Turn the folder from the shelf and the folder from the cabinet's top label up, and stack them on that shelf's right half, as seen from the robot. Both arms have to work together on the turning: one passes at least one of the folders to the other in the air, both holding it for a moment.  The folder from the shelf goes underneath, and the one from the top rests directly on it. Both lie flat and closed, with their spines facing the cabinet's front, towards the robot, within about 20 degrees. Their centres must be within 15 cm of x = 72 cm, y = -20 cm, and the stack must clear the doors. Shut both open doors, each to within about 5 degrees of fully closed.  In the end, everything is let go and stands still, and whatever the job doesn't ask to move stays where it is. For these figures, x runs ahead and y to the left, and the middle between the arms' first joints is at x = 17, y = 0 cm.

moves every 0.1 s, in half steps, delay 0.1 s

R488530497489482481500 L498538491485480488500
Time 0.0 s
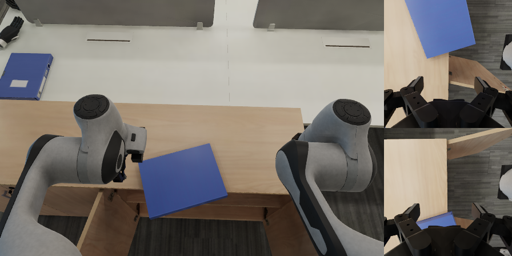C563 R577697318500600500497500400085e570613200 L448698322498600501497501400085e446613204

R476558496479464462500 L494574482469460475500
R465588491469448444500 L492608473456444464500
R458608487461440436500 L487632470447436457500
R460616486459438436500 L490636468443432456500
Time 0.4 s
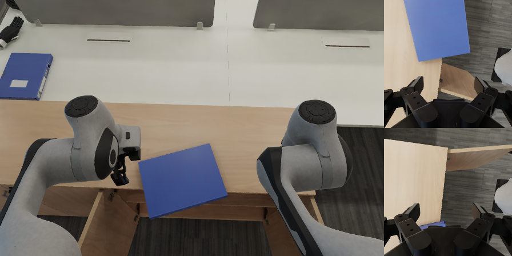C563 R573704316523597493517489402085e568611206 L448708319514598488517486403085e446610212

R462616486461438436500 L493632465443430456500
R465612485462436439500 L497624464445428457500
R465610483464434441500 L500616461447428457500
R467610477463432445500 L500608459451426456500
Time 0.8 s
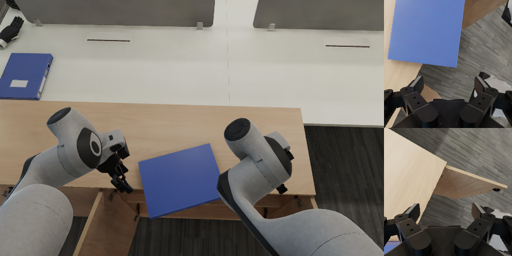C563 R567719314556582490540462417085e565607222 L447726313543586474542455421085e443606231

R466608473465430445500 L503602455453426457500
R465608466464430447500 L506596452456424455500
R464608462465428450500 L509592451460424457500
R461610459466426454500 L512584447464424456500
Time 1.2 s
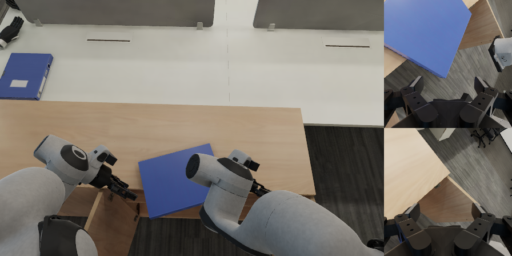C563 R561734310577563504554437444085e560607241 L448740307570569481555431453085e439606248

R459612458466424456500 L514578448468424457500
R455616459467420460500 L518572447470422457500
R450620460468420463500 L520566447472422458500
R439630464469418467500 L524560448473420460500
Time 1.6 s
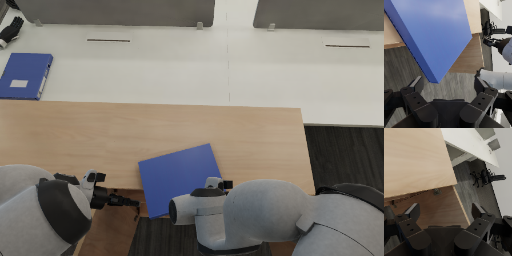C563 R554749305582549530556420480085e552612261 L450750300586551504551415487085e433610262

R432638468470418472500 L524556448475420462500
R418648473472418474500 L518540463484442473500
R409656476473418476500 L510526476492468483500
R403664477476422479500 L504512491498486491500
